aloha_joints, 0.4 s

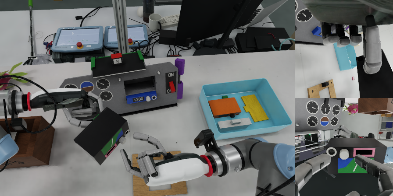R joints 30 -79 110 -150 -117 142, 398 -8 248, 64 77 -6, -77 64 1, 43, tips -6 73 238, -4 139 227, -24 81 150, -42 83 144, -64 89 139. L joints -50 -119 -101 7 123 37, 483 90 262, -62 -77 -17, 78 -63 0, 23, tips 6 94 229, 2 138 222, 19 91 151, 38 92 152, 53 88 141. Camera 216 -44 794, 53 -4 -85, -6 -100 1
[-0.879, -2.070, -1.761, 0.130, 2.146, 0.640, 0.24, 0.006, 0.094, 0.229, 0.002, 0.138, 0.222, 0.019, 0.091, 0.151, 0.038, 0.092, 0.152, 0.053, 0.088, 0.141, 0.522, -1.373, 1.920, -2.614, -2.043, 2.470, 0.42, -0.006, 0.073, 0.238, -0.004, 0.139, 0.227, -0.024, 0.081, 0.150, -0.042, 0.083, 0.144, -0.064, 0.089, 0.139]

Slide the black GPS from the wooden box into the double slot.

[-0.879, -2.070, -1.761, 0.130, 2.146, 0.640, 0.00, 0.006, 0.094, 0.229, 0.002, 0.138, 0.222, 0.018, 0.091, 0.151, 0.038, 0.092, 0.152, 0.053, 0.088, 0.140, 0.521, -1.351, 1.909, -2.628, -2.035, 2.466, 0.35, -0.006, 0.076, 0.238, -0.004, 0.137, 0.227, -0.024, 0.081, 0.150, -0.042, 0.083, 0.144, -0.064, 0.089, 0.139]
